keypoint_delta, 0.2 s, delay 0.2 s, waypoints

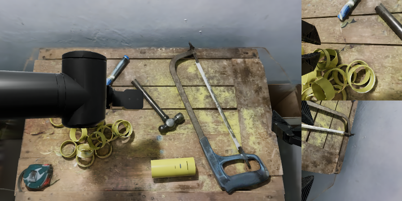R 335 622 233, -26 57 78, 94 -2 33, 95. L -178 762 258, -18 97 19, 2 19 -98, 17. Camera 823, 0 93 36, 100 0 0

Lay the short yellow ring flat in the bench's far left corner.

L496516502500497516500503484
